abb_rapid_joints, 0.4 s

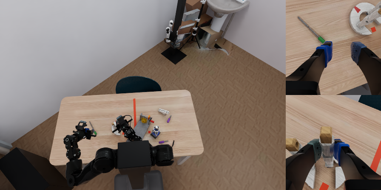R joints 16 -5 -42 74 0 -13 -18, 329 116 140, 75 43 -50, 51 -86 2, 19. L joints 20 -50 -32 97 -69 -31 60, 247 302 207, 55 -31 -77, -31 -94 16, 30. Camera -162 -38 1334, 50 -3 -86, -8 -100 -1
T_ROB_R: MoveAbsJ [15.9,-4.6,-42.5,73.7,-0.1,-12.9,-18.3], vmax, fine, tool0;
T_ROB_R: g_MoveTo 18.7;
T_ROB_L: MoveAbsJ [20.5,-49.5,-31.8,97.1,-69.4,-31.4,60.0], vmax, fine, tool0;
T_ROB_L: g_MoveTo 30.4;

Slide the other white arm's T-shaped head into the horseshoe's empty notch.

T_ROB_R: MoveAbsJ [18.2,-1.7,-46.7,71.4,6.4,-15.5,-15.7], vmax, fine, tool0;
T_ROB_R: g_MoveTo 0.0;
T_ROB_L: g_MoveTo 31.1;
